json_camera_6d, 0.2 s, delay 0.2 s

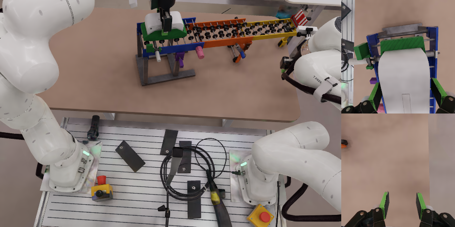R 496 -180 1037, 1 20 98, 100 8 -2, 50. L -33 -335 952, -10 42 90, -22 -90 39, 84. Camera 1010, 1 -40 -92
{"right": {"position": [0.496, -0.180, 1.037], "rotation": [0.082, -0.977, 0.195, 0.997, 0.079, -0.024], "gripper": 0.050}, "left": {"position": [-0.033, -0.335, 0.952], "rotation": [-0.971, 0.158, -0.179, -0.218, -0.896, 0.387], "gripper": 0.084}}

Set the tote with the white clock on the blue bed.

{"right": {"position": [0.496, -0.180, 1.037], "rotation": [0.082, -0.977, 0.195, 0.997, 0.078, -0.024], "gripper": 0.050}, "left": {"position": [-0.033, -0.345, 0.928], "rotation": [-0.971, 0.157, -0.181, -0.217, -0.895, 0.389], "gripper": 0.084}}
